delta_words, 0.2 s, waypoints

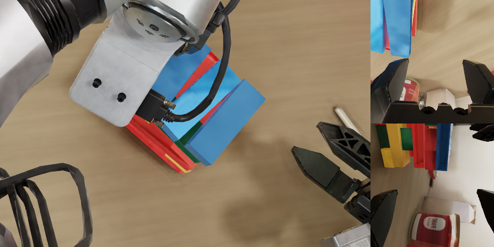R 320 602 90, -76 21 62, -16 -98 15, 80. L 131 548 181, 11 98 19, -88 1 47, 59. Camera 703, 29 94 16, 96 -29 0

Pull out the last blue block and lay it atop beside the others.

R right 4 near 5 tipright 1 open 2 L left 4 up 3 away 2 ccw 1 open 1
